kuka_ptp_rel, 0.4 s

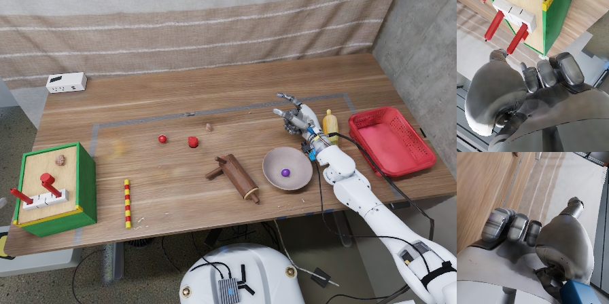R joints -49 -31 -21 -78 35 15 2, 651 -177 164, 42 91 6, -86 37 35, 95, tips -63 -111 233, -62 -224 231, -20 -142 134, 1 -143 131, 21 -149 124. L joints 87 58 -26 -61 -35 -38 -27, 442 590 222, 49 -72 -49, 81 58 -5, 41, tips -67 141 220, -68 192 220, -32 149 122, -11 150 120, 9 157 113. Camera 68 86 850, 53 -10 -84, -18 -98 0

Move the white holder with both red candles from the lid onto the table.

L: PTP_REL {A1 -1.59, A2 -1.07, A3 2.43, A4 -0.31, A5 1.97, A6 -0.35, A7 2.14}
L: GRIP(40.4)
